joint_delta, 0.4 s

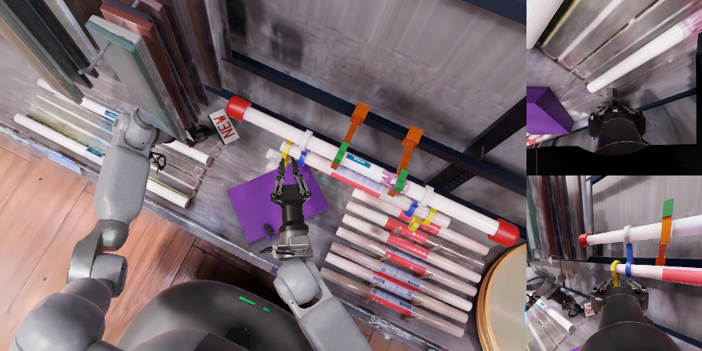R joints -41 64 -32 100 28 2 29, 526 91 295, 86 50 -3, 51 -86 0, 17. L joints 43 -71 -48 -60 -149 -18 -60, 576 355 41, 52 -36 -77, 57 82 0, 12. Camera 181 -19 1291, 26 13 -96, 45 -89 0

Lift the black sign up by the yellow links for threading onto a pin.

R496481507508508507492483 L547479444438478534478488
